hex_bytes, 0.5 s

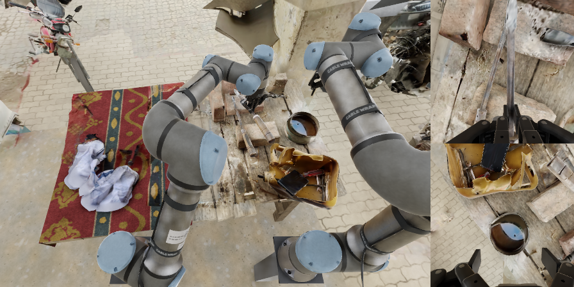R 440 679 657, 0 100 -1, -90 0 44, 87. L 179 830 723, 0 100 0, 89 0 45, 11. Camera 990, 1 84 54, 100 -1 0

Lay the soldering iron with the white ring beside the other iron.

80080080080080080000284C84F81E7F4807950FE9
